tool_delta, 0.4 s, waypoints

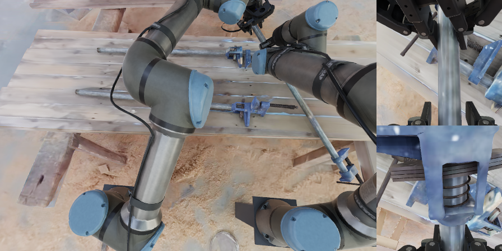R 316 633 625, -15 86 49, -89 9 -44, 26. L 276 606 700, 38 91 14, -84 41 -35, 44. Camera 758, -4 93 36, 100 4 0

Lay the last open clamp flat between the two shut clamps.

R496500497500499500474 L500500510500500500499
